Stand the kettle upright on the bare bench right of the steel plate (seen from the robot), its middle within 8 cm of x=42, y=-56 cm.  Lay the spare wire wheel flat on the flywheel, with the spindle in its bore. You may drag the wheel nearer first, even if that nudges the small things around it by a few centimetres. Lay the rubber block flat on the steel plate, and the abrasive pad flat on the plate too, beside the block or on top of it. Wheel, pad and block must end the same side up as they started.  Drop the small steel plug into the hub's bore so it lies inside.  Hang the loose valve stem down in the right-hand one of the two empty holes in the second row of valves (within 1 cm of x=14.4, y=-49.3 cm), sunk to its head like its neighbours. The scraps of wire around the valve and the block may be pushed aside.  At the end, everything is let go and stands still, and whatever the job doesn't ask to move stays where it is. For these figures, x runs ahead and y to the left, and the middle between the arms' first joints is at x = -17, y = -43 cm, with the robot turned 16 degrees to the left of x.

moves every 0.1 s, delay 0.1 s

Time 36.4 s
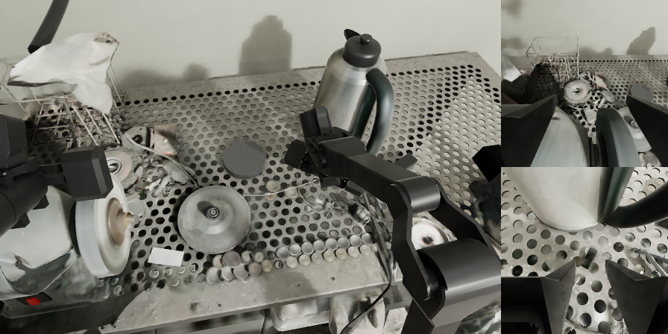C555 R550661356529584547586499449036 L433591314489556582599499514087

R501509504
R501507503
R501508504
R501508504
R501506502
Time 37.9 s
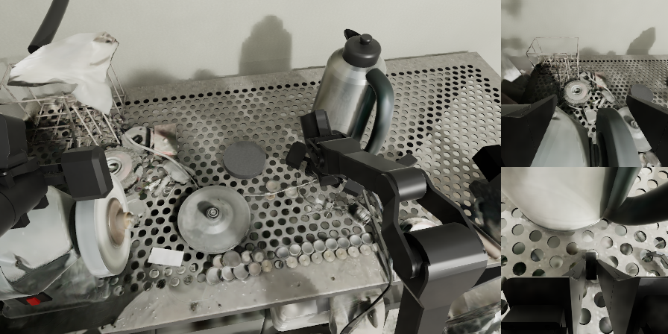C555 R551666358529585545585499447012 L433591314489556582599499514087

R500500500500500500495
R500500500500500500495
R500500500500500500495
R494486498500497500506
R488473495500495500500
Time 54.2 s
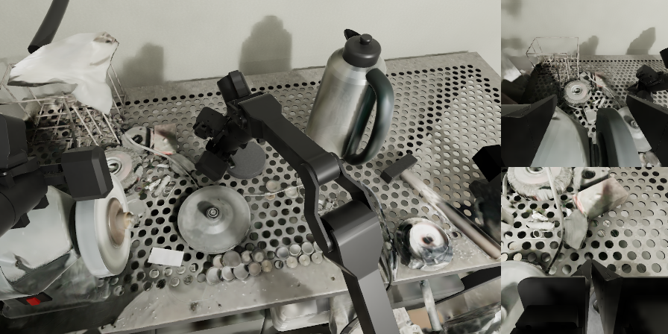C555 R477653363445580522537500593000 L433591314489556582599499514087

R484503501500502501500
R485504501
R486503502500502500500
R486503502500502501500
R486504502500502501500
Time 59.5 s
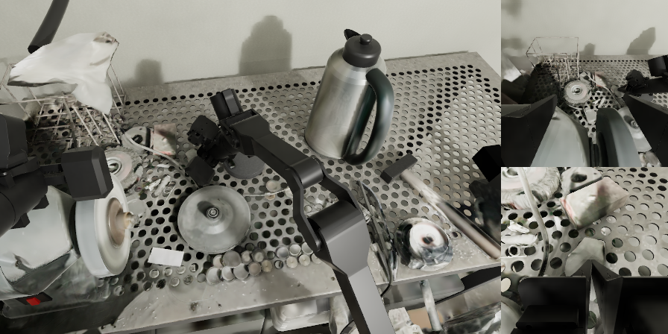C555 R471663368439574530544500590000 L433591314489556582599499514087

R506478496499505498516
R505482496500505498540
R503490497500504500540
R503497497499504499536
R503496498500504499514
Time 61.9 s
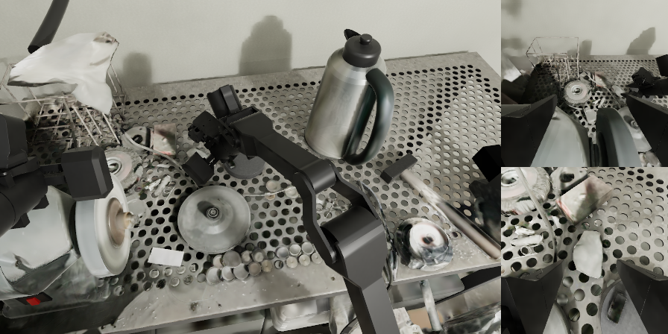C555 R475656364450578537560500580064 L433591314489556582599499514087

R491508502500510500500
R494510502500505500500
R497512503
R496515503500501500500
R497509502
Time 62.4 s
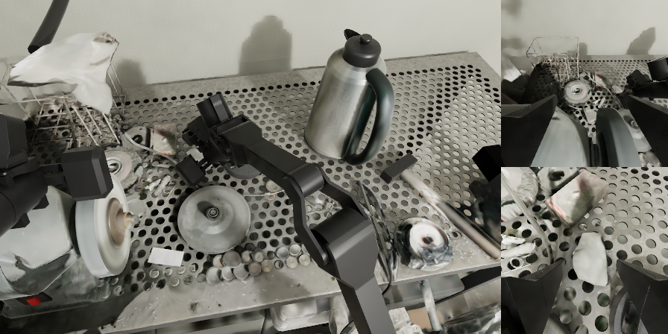C555 R472662365454578542567500574064 L433591314489556582599499514087

R498507502
R497507503
R497508502
R499508501
R499504501500500500495
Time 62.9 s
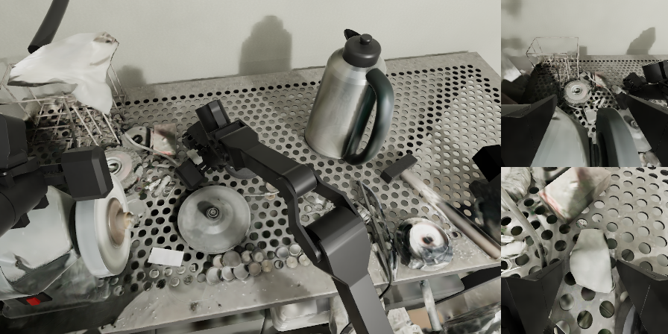C555 R471665366455578542568499574064 L433591314489556582599499514087

R499501500500500500495
R500500500499500500495
R500500500500500500495
R500500500500500500495
R499500499500500500495
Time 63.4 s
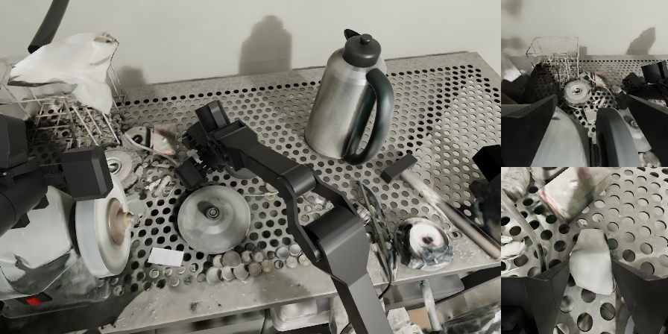C555 R471666366455579542568500574052 L433591314489556582599499514087

R500500500500500500495
R500499501500500500495
R500500500500500500495
R500499500500500500495
R500501500500500500495
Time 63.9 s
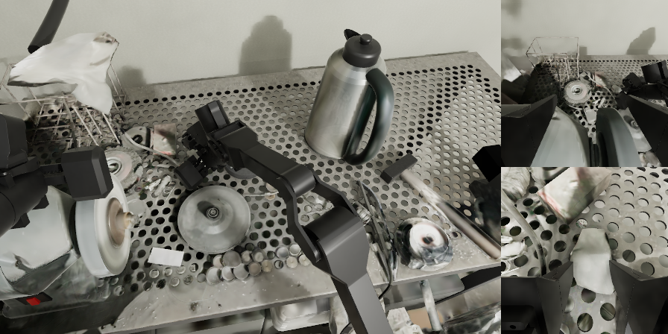C555 R471666366455579542568500574041 L433591314489556582599499514087

R500500500500500500495
R500501500500500500495
R500500500500500500509
hold
R503485499
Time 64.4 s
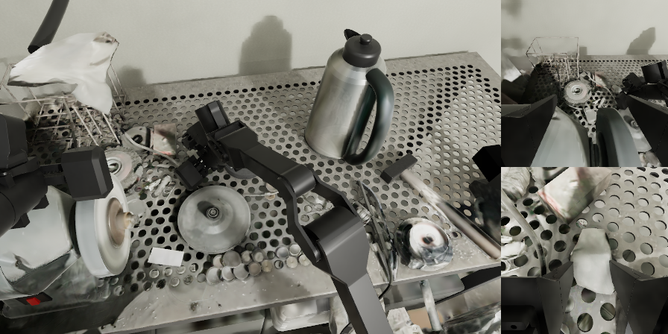C555 R471666366455579542568500574040 L433591314489556582599499514087

R507470499
R518466501
R528472501
R521488501
R507496500
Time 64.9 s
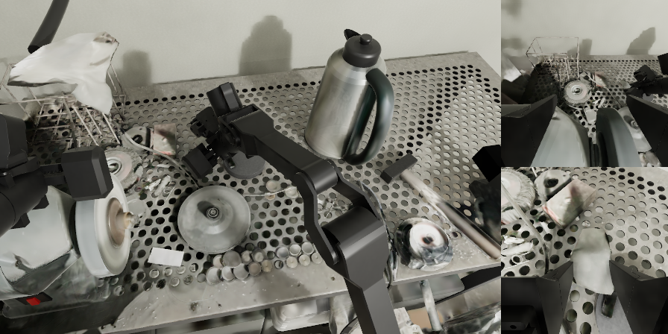C555 R479653367455579542568500573040 L433591314489556582599499514087

R498500499
hold
hold
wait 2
R507500501500503500500
R524500503500511500500
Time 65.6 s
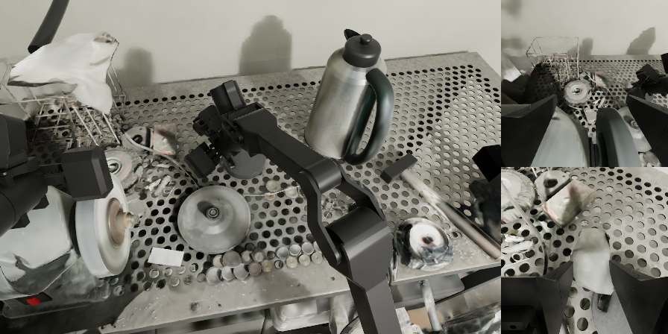C555 R479654366455579542568500573040 L433591314489556582599499514087

R544503505499521500500
R555504504500526500500
R552504500500525500500
R537503499500517500500
R516500499500507501500
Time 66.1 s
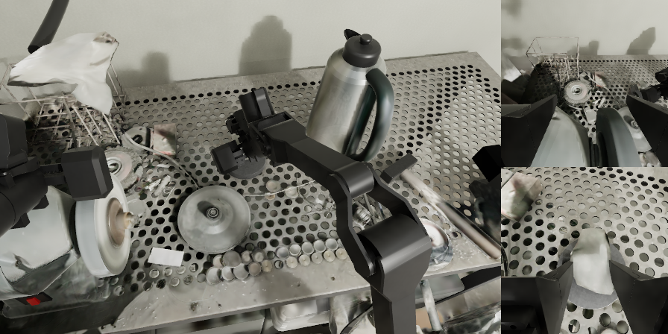C555 R501655367474579556590500543040 L433591314489556582599499514087

R503500500
hold
hold
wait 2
R500507499500500500490
R499512500
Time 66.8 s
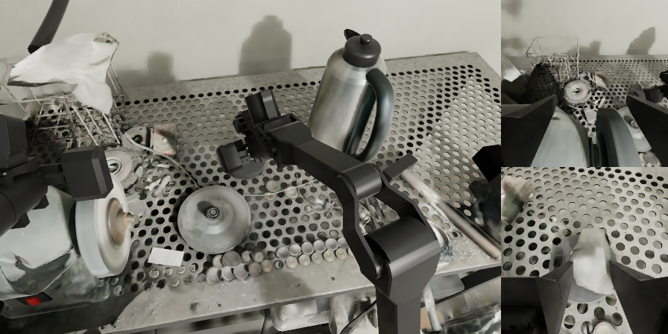C555 R502655367473578556590500543039 L433591314489556582599499514087

R499513499500500499461
R499510500500500499462
R500508500500501500463
R500508500500501500463
R499506500500500500463
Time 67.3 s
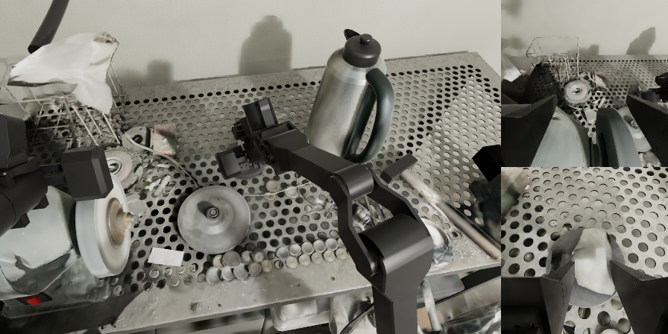C555 R501660367474579556590500543037 L433591314489556582599499514087

R500504500500500500518
R500502499500500500518
R500501499500500500517
hold
hold
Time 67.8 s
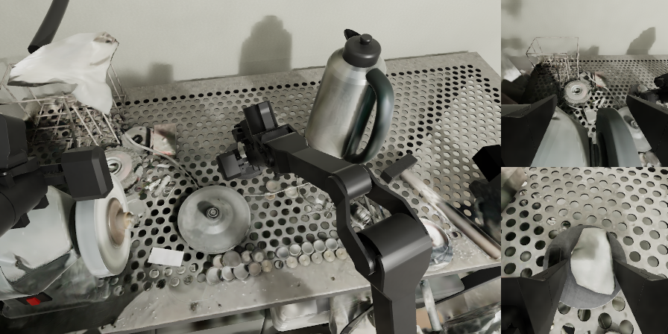C555 R501661367474578556590500543052 L433591314489556582599499514087

hold
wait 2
R497484500501498501500
R494467499502497501500
R484466497504493503500
R475474495506489505500
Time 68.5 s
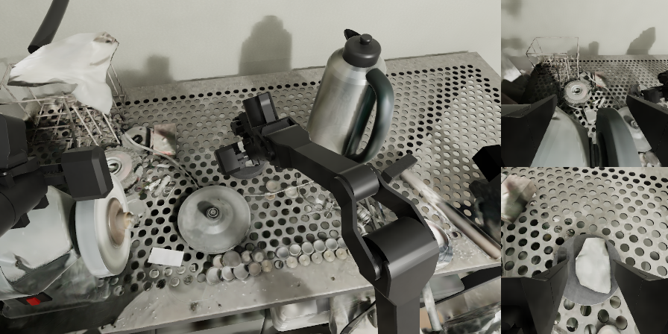C555 R499651367470576557589500546052 L433591314489556582599499514087

R483489497503492503500
R494496499501497501500
hold
hold
hold
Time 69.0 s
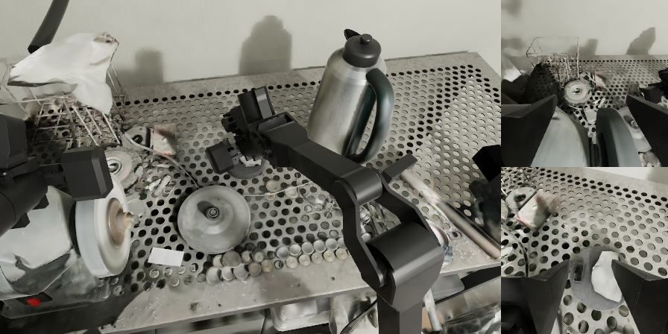C555 R494649366463573557585502553052 L433591314489556582599499514087

hold
R494500498501499500495
R489499497501498500495
R485499495
R485500496501498501500
R486500496
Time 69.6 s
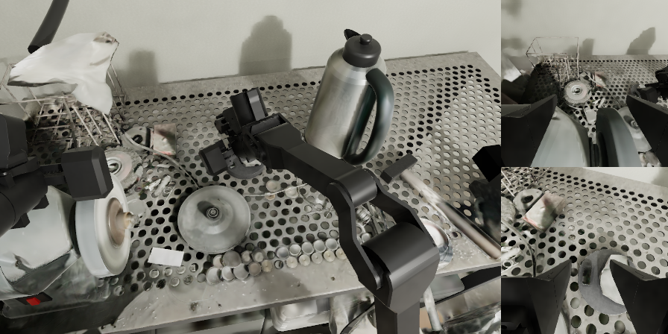C555 R489648364462572557584501555048 L433591314489556582599499514087

R485501495501498501500
R486500495501498501500
R487500496501498501493
R487501496500498501493
R486501496500498501500
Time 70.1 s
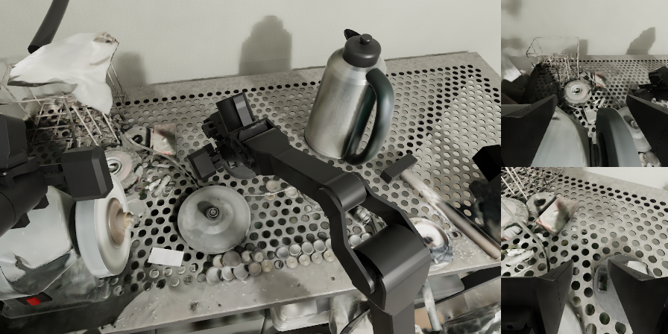C555 R482648362458571557582502558037 L433591314489556582599499514087

R485500495501498501500
R485500495501498500500
R486500496501498500500
R487500496501498501500
R486500496501498501492
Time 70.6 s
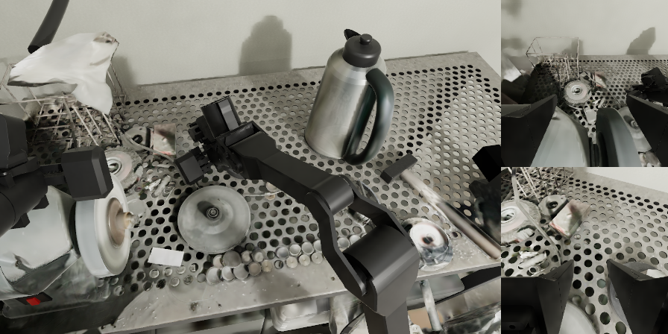C555 R475648360455569556579501561041 L433591314489556582599499514087

R486501495500498501492
R485501495500498501500
R486500495501498501500
R485500496501497500500
R485500496
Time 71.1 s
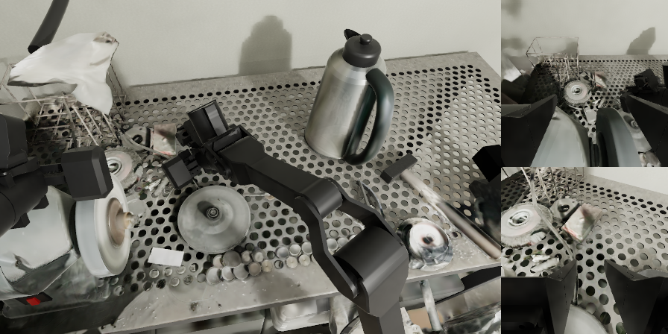C555 R468648358452568556577502564033 L433591314489556582599499514087

R486500495501498501500
R486501495501498501494
R486501496501498501494
R485501497501498501500
R485500497501498501500
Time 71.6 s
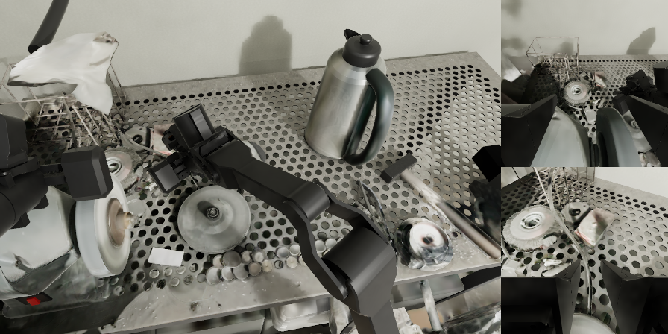C555 R461648356449566555575502567028 L433591314489556582599499514087

R485501497501498500500
R486501496501498500500
R486501496500498501500
R486501497500498501500
R485502497501498501500
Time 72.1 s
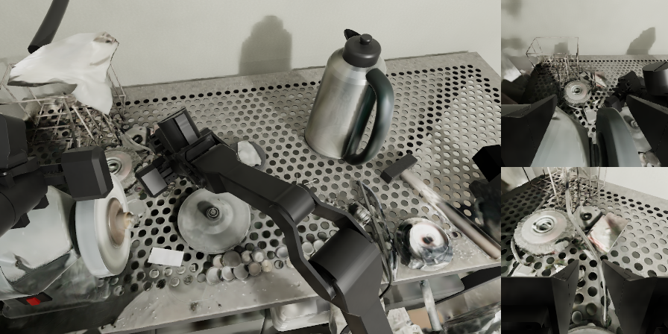C555 R454648355447565554572501569028 L433591314489556582599499514087

R485502498501498501500
R485503498501498500500
R485502498501498500500
R485502498501497501500
R486502498
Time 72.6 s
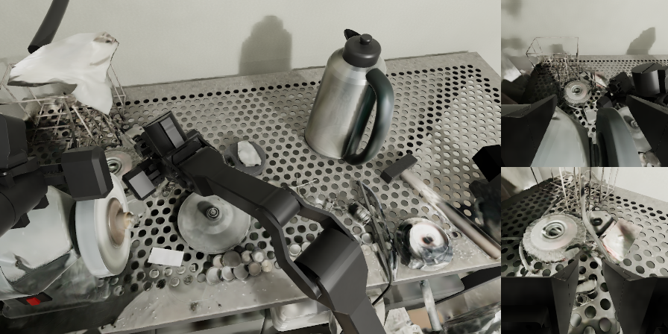C555 R446649354444563554570501572028 L433591314489556582599499514087

R486503499500498500500
R485503499501498500500
R485503499
R485504500501498501500
R485504500
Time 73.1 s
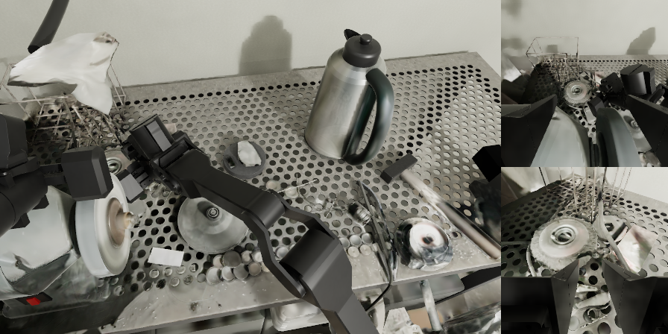C555 R439650353442562553567501574028 L433591314489556582599499514087

R486503500501498501500
R488503500
R491503499
R492503499500498500500
R492503500
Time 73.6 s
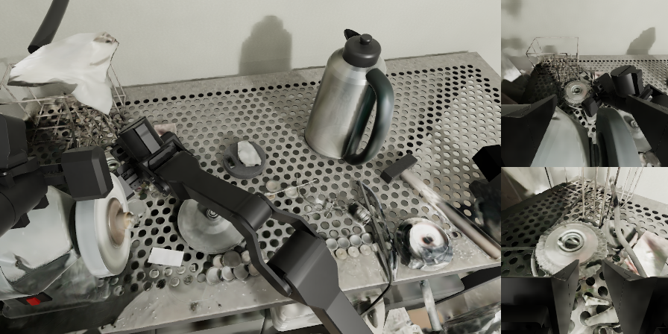C555 R434651353440561552566501575028 L433591314489556582599499514087

R491502500
R491503500500499500500
R492502499
R494503500501499500500
R495504500
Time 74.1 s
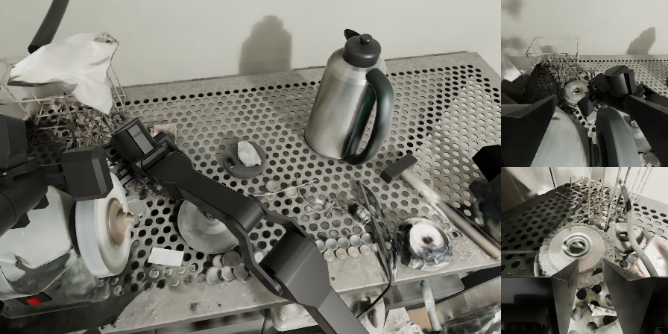C555 R430652354439560551564501576028 L433591314489556582599499514087

R494502500500499501500
R495501500
R495501500
R495502499500499500500
R495502499
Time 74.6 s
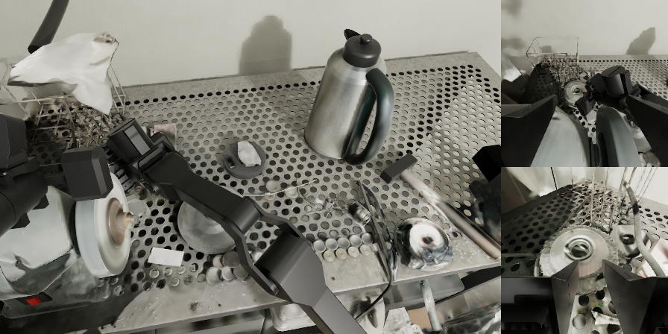C555 R427652354438559551564500577028 L433591314489556582599499514087

R495501500
R495502500501499500500
R495502500
R496502500
R495501500
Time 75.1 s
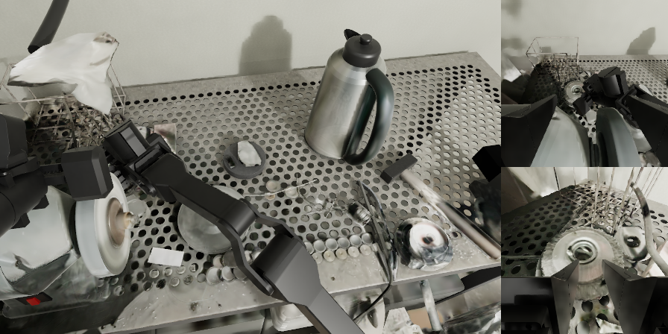C555 R425653354437559551563500578028 L433591314489556582599499514087

R496502499500499500500
R498502499
hold
hold
hold
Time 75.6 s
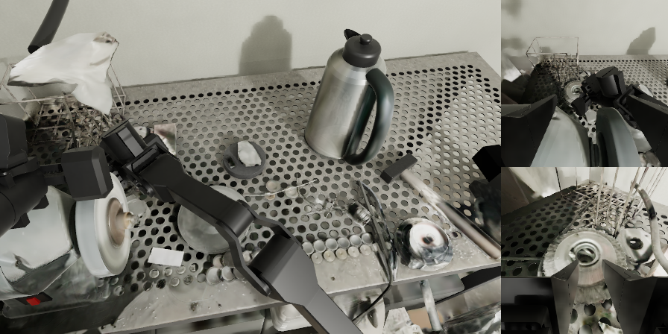C555 R424653354437559551562500578028 L433591314489556582599499514087

R500507500
R500513501
R500516501
R500515501
R500515501
R500511500
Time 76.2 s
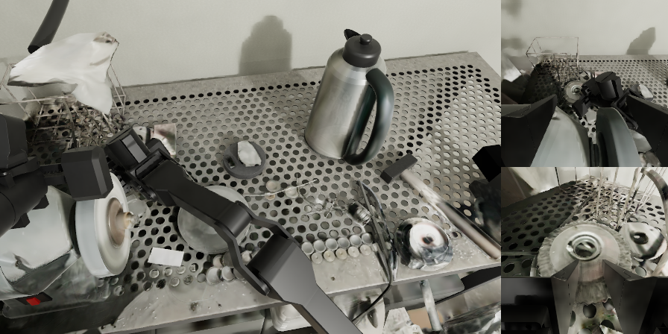C555 R424658354436557551562500578028 L433591314489556582599499514087

R507509498
R513509495
R515509495
R514509494
R500500500500500500500
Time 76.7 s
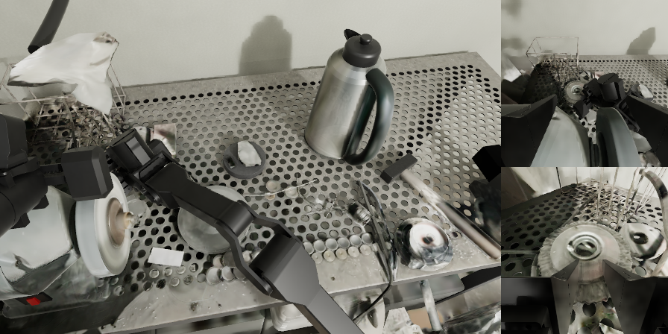C555 R426658352435557551562500579028 L433591314489556582599499514087

R500500500
R502502499
R503503498
R501502500
R501504500
